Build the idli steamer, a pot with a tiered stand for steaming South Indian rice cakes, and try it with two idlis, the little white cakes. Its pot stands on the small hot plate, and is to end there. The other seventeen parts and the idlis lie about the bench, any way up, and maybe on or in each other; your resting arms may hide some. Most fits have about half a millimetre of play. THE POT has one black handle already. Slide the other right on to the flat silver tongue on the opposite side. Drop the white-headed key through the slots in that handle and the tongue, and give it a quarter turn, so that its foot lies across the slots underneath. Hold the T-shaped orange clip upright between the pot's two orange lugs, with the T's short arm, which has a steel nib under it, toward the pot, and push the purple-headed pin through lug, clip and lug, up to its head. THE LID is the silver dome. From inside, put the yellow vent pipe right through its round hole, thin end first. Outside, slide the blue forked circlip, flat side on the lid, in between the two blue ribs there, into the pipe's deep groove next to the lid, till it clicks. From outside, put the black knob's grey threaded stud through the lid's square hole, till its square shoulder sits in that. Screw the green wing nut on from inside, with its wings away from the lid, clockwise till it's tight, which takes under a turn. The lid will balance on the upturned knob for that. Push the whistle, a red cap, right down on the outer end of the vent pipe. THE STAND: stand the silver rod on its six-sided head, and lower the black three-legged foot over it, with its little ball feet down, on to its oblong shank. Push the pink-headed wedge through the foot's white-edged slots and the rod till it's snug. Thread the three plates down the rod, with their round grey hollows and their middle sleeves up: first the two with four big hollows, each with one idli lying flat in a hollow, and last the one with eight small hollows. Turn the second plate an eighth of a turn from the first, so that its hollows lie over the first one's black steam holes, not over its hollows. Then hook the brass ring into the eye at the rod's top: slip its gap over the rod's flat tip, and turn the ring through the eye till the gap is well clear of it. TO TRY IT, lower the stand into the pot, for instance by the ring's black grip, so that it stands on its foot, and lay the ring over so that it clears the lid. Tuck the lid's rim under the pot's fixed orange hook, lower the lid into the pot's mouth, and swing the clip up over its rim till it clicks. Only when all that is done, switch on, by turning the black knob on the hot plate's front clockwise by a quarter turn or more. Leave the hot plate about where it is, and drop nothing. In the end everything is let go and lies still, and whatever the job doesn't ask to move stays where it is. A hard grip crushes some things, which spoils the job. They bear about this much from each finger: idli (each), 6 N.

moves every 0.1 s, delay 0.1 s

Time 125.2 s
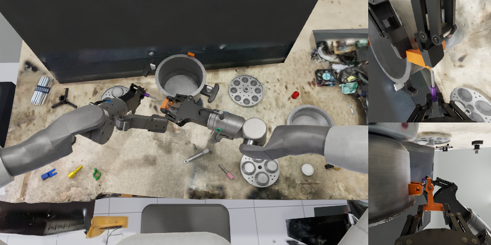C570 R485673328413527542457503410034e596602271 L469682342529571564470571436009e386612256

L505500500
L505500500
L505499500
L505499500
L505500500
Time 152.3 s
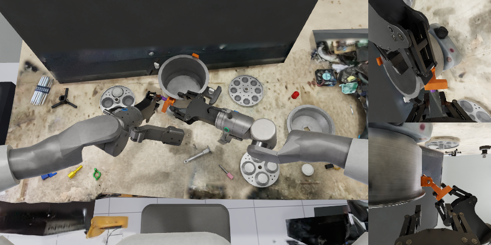C570 R493671329419533548451505413041e609610262 L481677333533571562466571438018e389609259

R504498499e506505495
R503499500e504505497
hold
hold
hold
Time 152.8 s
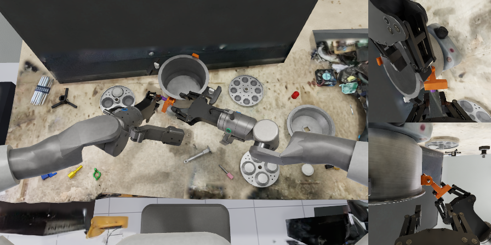C570 R494670329419534548451506413041e611611259 L481677333533571562466571438018e389609259

R506495498
R511491494
R522481489
R530475484
R526477488
R518483492
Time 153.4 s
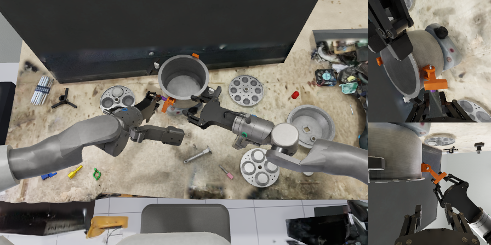C570 R504662323419534548451505413041e618610249 L481677333533571562466571438018e389609259

R509491496
R503496500
R500500500
hold
R501503500498501499500e499499501
R501510500495503497500e498496504
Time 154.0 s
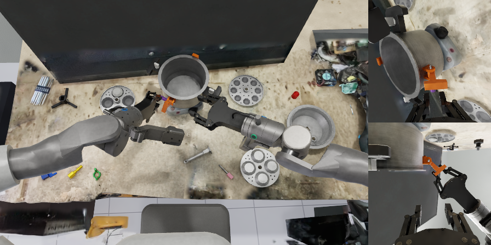C570 R506661322419534548450505413041e620610245 L481677333533571562466571438018e389609259

R501519500490506495500e495493508
R503530496485508492500e492491512
R506539489482509489500e490488514
R511545481481509485500e488486515
R516549471479508481500e486485516
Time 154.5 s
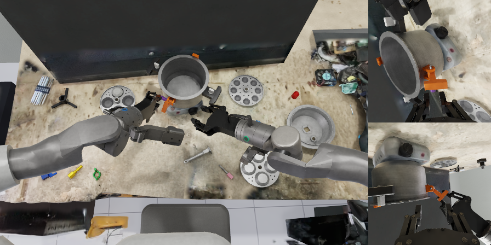C570 R510678318435560547437491423041e616606249 L481677333533571562466571438018e389609259

R522549462479507478500e484484516
R528545455480505476500e483483515
R533538451481502476500e483483514
R536529451482500476500e484484512
R536520455485499478500e485486510
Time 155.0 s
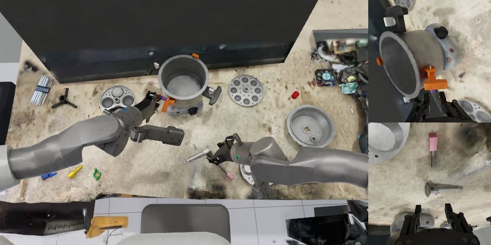C570 R526700294472594521426493433041e609598256 L481677333533571562466571438018e389609259

R531512462488498481500e487488508
R524507471491497486500e489491506
R514503484495498492500e493494504
R506501494498499496500e497497501
R502500499
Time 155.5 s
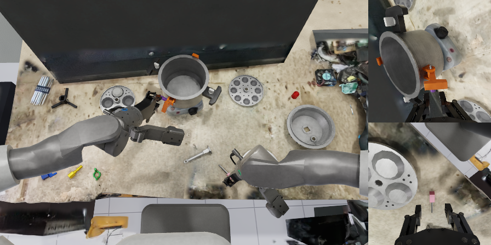C570 R536704281493599507428499431041e605594259 L481677333533571562466571438018e389609259

hold
hold
hold
R500500501500501500478
R500500501500501500478
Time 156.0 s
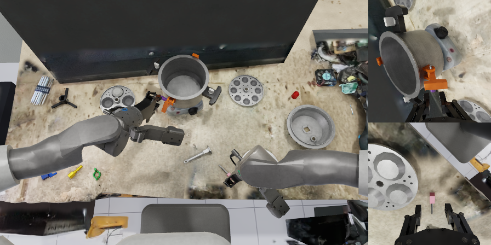C570 R536704281493600507428500431034e604594259 L481677333533571562466571438018e389609259

R500500501501500500485
hold
hold
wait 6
L502481518508499500500e504495502
L508426558528500501500e513481506
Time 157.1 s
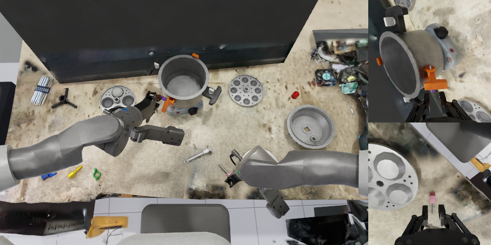C570 R536704281493599507428500431019e604594259 L481675335533569565466573440018e391607260

L518352590552501502500e524463508
L513391559536500501500e517473505
L520363540541502502500e521467502
L533309526558505503500e530456498
L525357510542503502500e522467497
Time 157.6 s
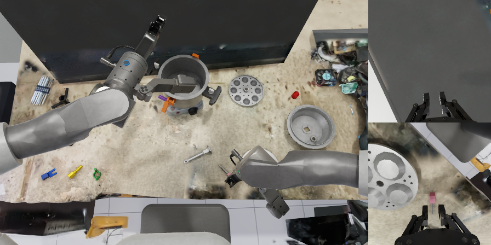C570 R536704282493599507428500431019e604594259 L492599364536496593463591518018e399594262

L522393488532503503500e518475495
L521410483528503503500e516479495
L512442487517502501500e510486496
L503489498503500500500
hold
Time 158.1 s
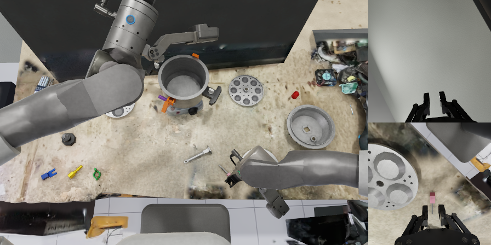C570 R536704282493599507428500431019e604594259 L499566359539466585461578549018e407583260

hold
hold
L503504500500501502500e500500501
L514518498499504506500e501502502
L527537495497507512500e502504505
L539560490495510518500e504506508
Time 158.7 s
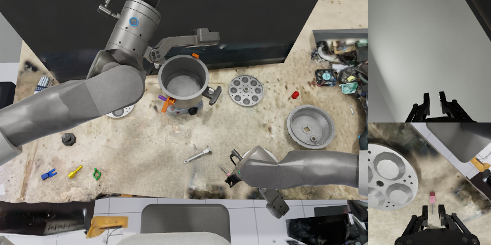C570 R536704282493599507428500431019e604594259 L505572358546470584457575550018e407584261

L545578484494513523500e505508510
L547596477492516527500e505509512
L543609468491517531500e505511513
L536620459492518534500e506512513
L525626450492519535500e507513514
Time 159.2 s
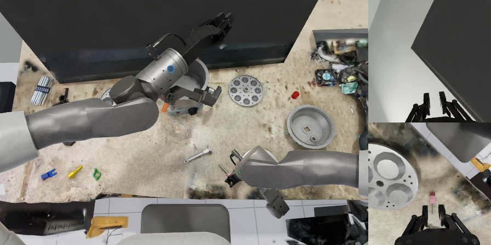C570 R536704282493599507428500431019e604594259 L527621344573511567439553559018e409588266

L511627444492519535500e506514513
L498621440494519535500e506515513
L486612440496519534500e506515512
L478599442497518531500e506514511
L473584448498517528500e506513510
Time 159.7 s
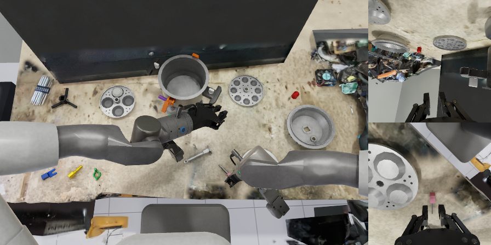C570 R536704282493599507428500431019e604594259 L524679316568561540439518577018e412595272

L471569454499515524500e505512508
L473553464500512519500e504510507
L479538472500509514500e503508505
L488522483499506509500e502505503
L496509492499503504500e501502501
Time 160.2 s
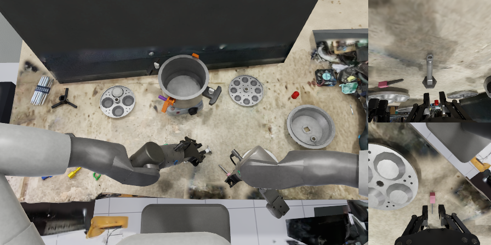C570 R536704282493599507428500431019e604594259 L513703300552581528453500588018e414599275

L500502498
hold
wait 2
L502503500500501499505
L503505501499502499505
L503506501
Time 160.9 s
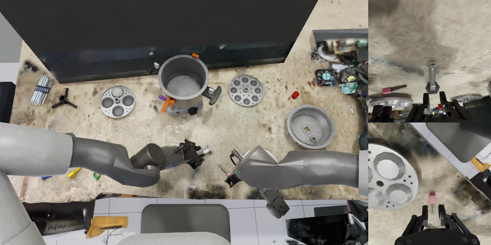C570 R536704282493599507428500431019e604594259 L513704300553581526455501589021e414601276

L503506502e494517504
L503506501500501500500e492520503
L503505501
L503504502499501500500
L502504502
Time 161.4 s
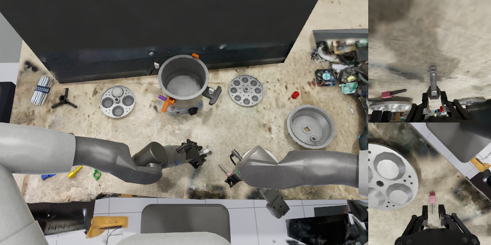C570 R536704282493599507428500431019e604594259 L515707300553581525456501590022e413607277

L501502501e495511501
L502503500e494513501
L503503501
L502503501
L502503501
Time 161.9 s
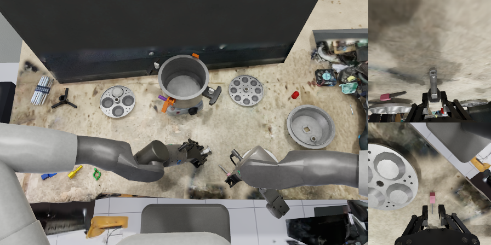C570 R536704282493599507428500431019e604594259 L516709301553581524456502590022e413610278

L502504502
L503504502e499509501
L502503502e498509501
L502503501
L502503502
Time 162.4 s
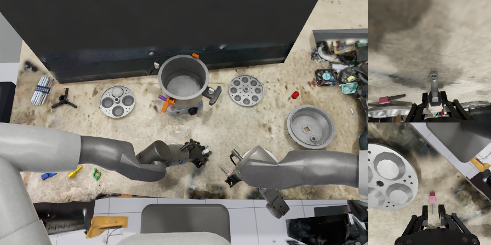C570 R536704282493599507428500431019e604594259 L517710301553581524456502590022e413612279

L501503501
hold
hold
hold
hold
L500500501500500499479
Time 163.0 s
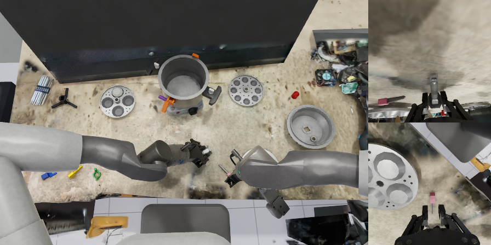C570 R536704281493599507428500431019e604594259 L517711301553581524456502590022e413613279

L500500500500500499479
L500500500500500500489
L500500500500500500491
L500500500500500500491
L500500499500501500491
L500496500
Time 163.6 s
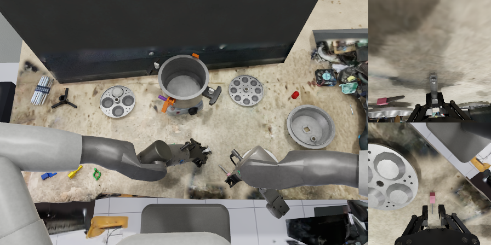C570 R536704281493599507428500431019e604594259 L517711302554580525457501590010e413613279

L500491500
L500486501
L501483500
L502483500
L502485499
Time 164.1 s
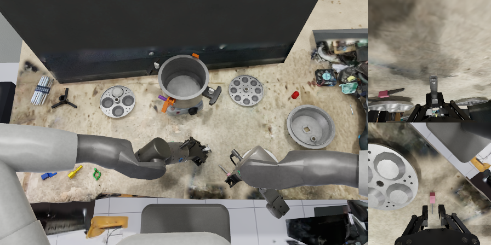C570 R536704281493599507428500431019e604594259 L517705302553581524457502590010e412610278

L502486499
L501487500
L501491500
L501496500
L501498499
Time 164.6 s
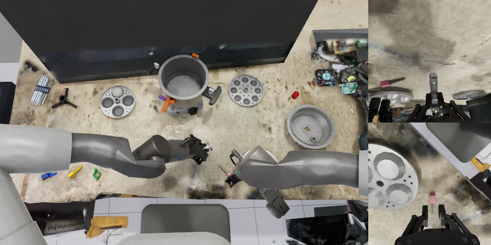C570 R536704281493599507428500431019e604594259 L517701302554581524457501590010e411608277

L501498499
L501498499
L501498499
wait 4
L500500498498498500491
L499501496496496500491
L496501492492493501491
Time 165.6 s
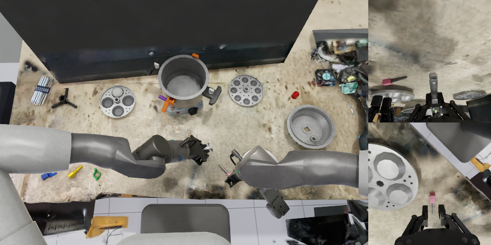C570 R536704281493599507428500431019e604594259 L517701301553581523455504589010e411607276

L494502488488491502491
L497500493493495501491
L497500494493494501491
L495501490488490501491
L497500494493493501491
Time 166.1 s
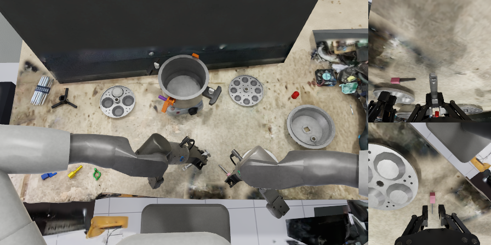C570 R536704281493599507428500431019e604594259 L515701294549586514442520579010e410608276

L496500496492493501491
L494501491487490501491
L493501492487488501491
L493501493487488502491
L494501493486488502491
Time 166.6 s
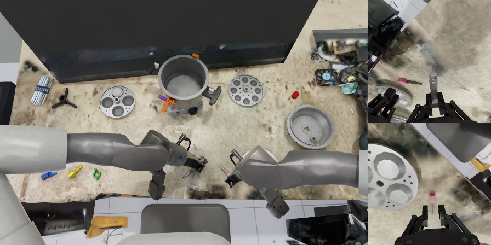C570 R536704281493599507428500431019e604594259 L512702289546589503429535561010e409608276

L494501494486489501491
L493501495486489501491
L492502496486488502491
L492502497486488502491
L492502497485488502491
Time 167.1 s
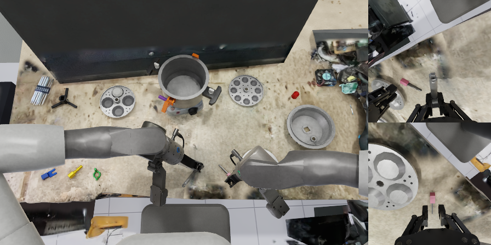C570 R536704281493599507428500431019e604594259 L510701285545588488418546534010e408608275

L492503498485488502491
L492503498486488502491
L492503499486488502491
L492503500486489502491
L492503501485489502491
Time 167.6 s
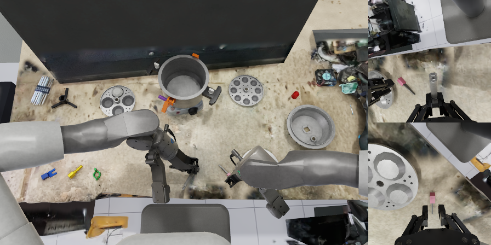C570 R536704281493599507428500431019e604594259 L507701283547584474413549503010e407609275

L492503501485488502491
L491504502485488503491
L491504503486488503491
L492503504486488502491
L492503504485488502491
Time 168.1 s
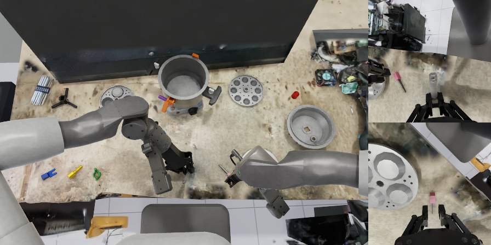C570 R536704281493599507428500431019e604594259 L504701283552577462415543471010e406612275

L492504505485489502491
L492504506486489502491
L492504506485488502491
L491503507485488502491
L491504508485488502491
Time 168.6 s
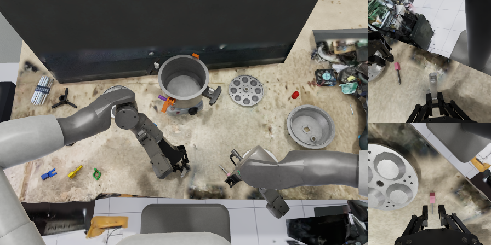C570 R536704281493599507428500431019e604594259 L501701286559566453423530444010e406615275

L492504509485488502491
L492504509486489503491
L492504509487490503491e495515499
L494504507491493502491e495513499
L496503506492494500491
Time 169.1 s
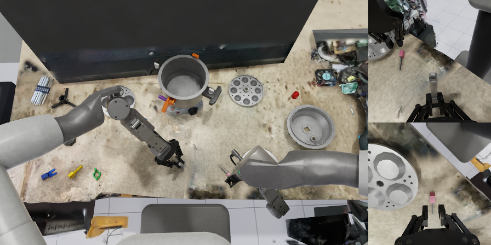C570 R536704281493599507428500431019e604594259 L498702290566556450434512426010e405620275

L497502506492493501491
L495504507492493502491
L496503504494496501491
L497505502496498501491
L498507501497498501491
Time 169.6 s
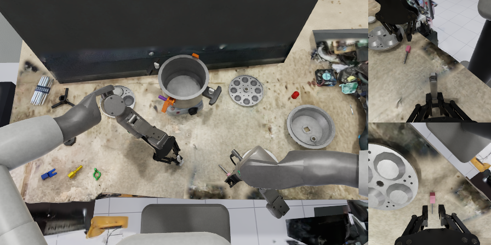C570 R536704281493599507428500431019e604594259 L496702292570551450441503419010e404624275

L498507501
L498507501498499500491
L499506501
L499506500498499501491
L499505500
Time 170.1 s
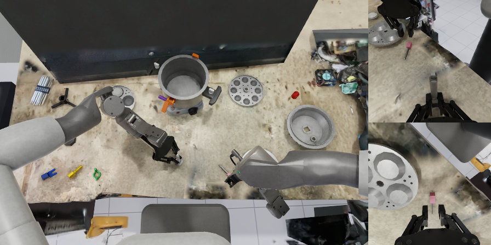C570 R536704281493599507428500431019e604594259 L496705293571550451443501418010e405625276

L499506499
L499506499
L499506499
L499506500
L500506500
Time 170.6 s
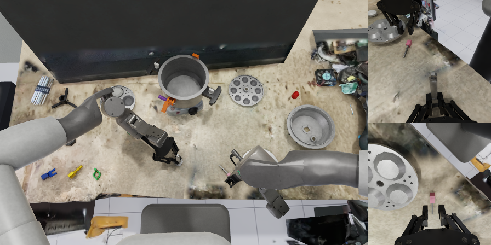C570 R536704281493599507428500431019e604594259 L496707293571550451443500418010e405626276

L500506499
L500505499
L499504500
L499503500
L499502499
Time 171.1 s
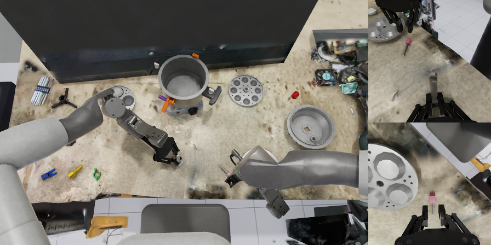C570 R536704281493599507428500431019e604594259 L496708293571550451443500418010e405627276

hold
hold
L500501500500500500514
L500501500500500500509
L500501500500500500506
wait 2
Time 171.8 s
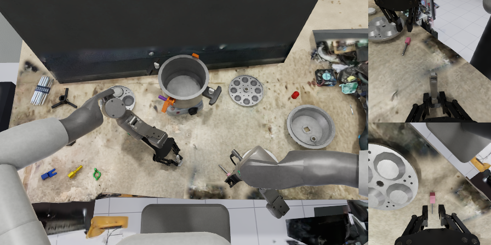C570 R536704281493599507428500431019e604594259 L496709293571550451443500418018e405627276

hold
L498498501
L496497503
L496497503
L496496504
L496496503
L496496504
L496496503
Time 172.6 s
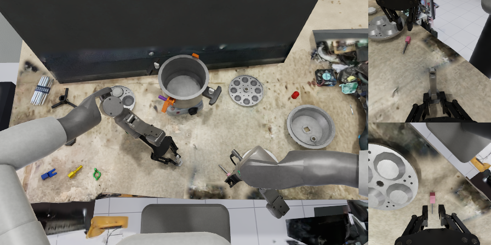C570 R536704281493599507428500431019e604594259 L494708294571550450443499418018e405627276

L496496503
L496496503
L497496504
L497496504
L497496503
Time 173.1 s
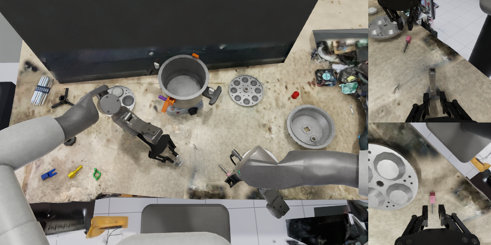C570 R536704281493599507428500431019e604594259 L492707295571550450443499418018e404627275

L497496503
L496496503
L496496503
L497496503
L498497502
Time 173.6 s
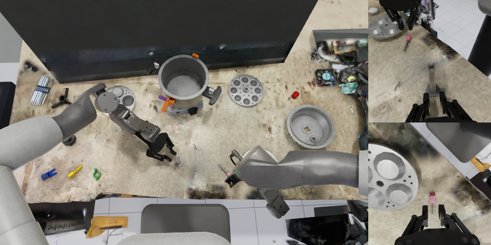C570 R536704281493599507428500431019e604594259 L491705296571550450443499418018e404626275

L499498501
L499498501
L499498501
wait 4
L499500501501501501500e500499500
L494499502503502504500e499494499
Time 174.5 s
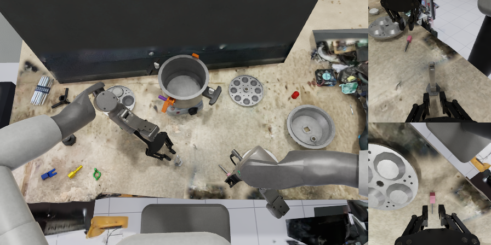C570 R536704281493599507428500431019e604594259 L490705297571550450443500418018e403625275

L488498504506503509500e497487498
L482497507510504514500e495480496
L477494513513505517500e494475494
L472489520517504519500e494471491
L466484527521503521500e492467488
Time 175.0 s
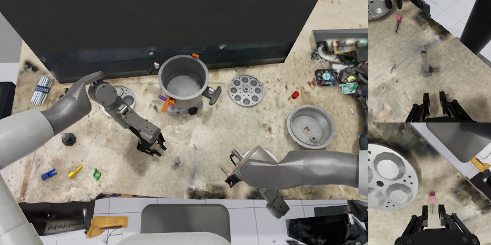C570 R536704281493599507428500431019e604594259 L479704302550576459437499422018e401616272

L463477535525502522500e491466485
L461469542528501522500e492467482
L463459547530500521500e492468480
L464449550532498520500e492470479
L468440550533497517500e492472477
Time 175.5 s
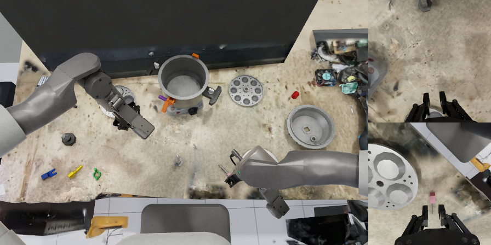C570 R536704281493599507428500431019e604594259 L458688325512599505436512424018e397600264

L473433547533497514500e492475477
L478431540531498512500e493479478
L484434531528498510500e494483480
L489441523524498507500e495487483
L494455515518499504500e496491487
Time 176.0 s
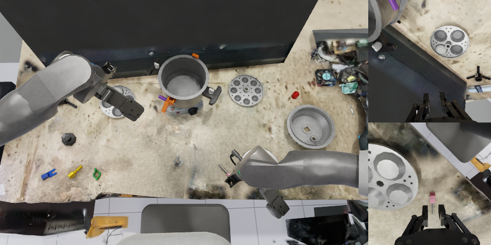C570 R536704281493599507428500431019e604594259 L446655345491583555435536434018e394591254

L497473508511499502500e498495492
L500489502504500501500e500498497
L501498500
hold
hold
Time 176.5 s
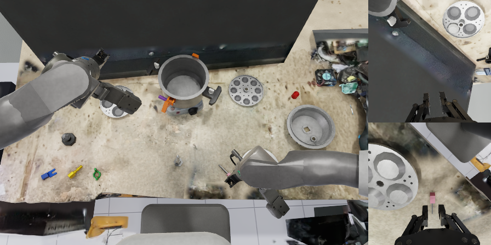C570 R536704281493599507428500431019e604594259 L445648347489578562435541437018e393591252

hold
L488514505498500502500e499505503
L457551515493498507500e494519510
L418597515485496513500e490536517
L394628498478496517500e488546517
L432584490485497510500e492529509
L440572479486498509500e494525506
